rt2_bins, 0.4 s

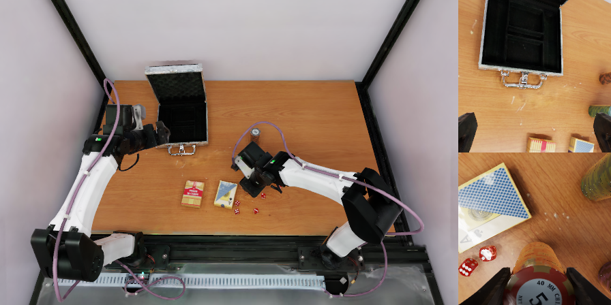R 228 -54 77, 22 27 -94, 77 -64 0, 39. L 324 248 222, 62 -24 -75, 9 -92 37, 89. Camera -172 -6 965, 51 2 -86, 1 -100 -2

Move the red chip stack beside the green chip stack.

0 165 157 157 130 127 159 175 128 128 128 128 128 128 0
